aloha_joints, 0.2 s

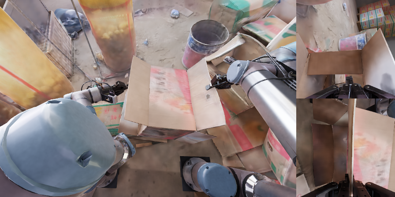R joints -100 -87 -117 -73 127 -10, 409 -297 395, 1 60 -80, 2 80 60, 4. L joints -49 -86 -148 -54 22 208, 444 133 332, 50 -78 -37, 10 -37 92, 0. Camera 82 0 945, 42 3 -91, 3 -100 -1
[-0.863, -1.509, -2.590, -0.939, 0.391, 3.627, 0.00, -1.749, -1.522, -2.045, -1.267, 2.211, -0.178, 0.05]

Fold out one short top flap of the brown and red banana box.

[-0.917, -1.595, -2.638, -0.649, 0.401, 3.452, 0.00, -1.749, -1.522, -2.045, -1.267, 2.211, -0.178, 0.00]
